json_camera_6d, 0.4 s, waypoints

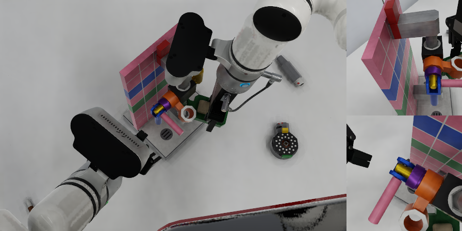R 71 -14 738, -15 32 93, 26 -90 35, 29. L -55 37 691, 30 -32 90, 79 61 -4, 0. Camera 831, 0 -36 -93
{"right": {"position": [0.071, -0.014, 0.738], "rotation": [-0.955, -0.294, -0.048, 0.259, -0.899, 0.353], "gripper": 0.029}, "left": {"position": [-0.055, 0.037, 0.691], "rotation": [0.534, -0.725, -0.435, 0.792, 0.609, -0.045], "gripper": 0.000}}

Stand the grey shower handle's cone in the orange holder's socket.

{"right": {"position": [0.080, -0.028, 0.709], "rotation": [-0.944, -0.325, -0.054, 0.289, -0.895, 0.340], "gripper": 0.029}, "left": {"position": [-0.054, 0.037, 0.691], "rotation": [0.534, -0.726, -0.434, 0.792, 0.609, -0.045], "gripper": 0.000}}
